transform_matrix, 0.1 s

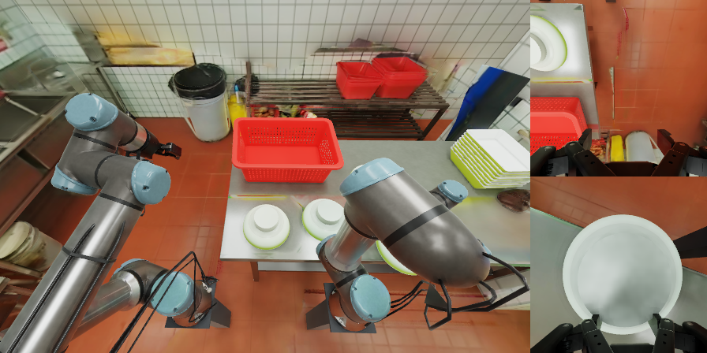R 279 -579 83, 0 0 -100, -37 93 0, 64. L 374 365 430, 47 1 -88, -1 100 1, 88. Camera -112 10 932, 63 2 -78, 2 -100 -1
right matrix: -0.927 -0.374 0.003 0.279 -0.374 0.927 -0.001 -0.579 -0.002 -0.002 -1.000 0.083; gripper: 0.064
left matrix: -0.881 -0.006 0.473 0.374 0.001 1.000 0.014 0.365 -0.473 0.012 -0.881 0.430; gripper: 0.088

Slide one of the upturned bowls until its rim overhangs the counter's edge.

right matrix: -0.929 -0.369 0.003 0.275 -0.369 0.929 0.012 -0.579 -0.007 0.010 -1.000 0.126; gripper: 0.065
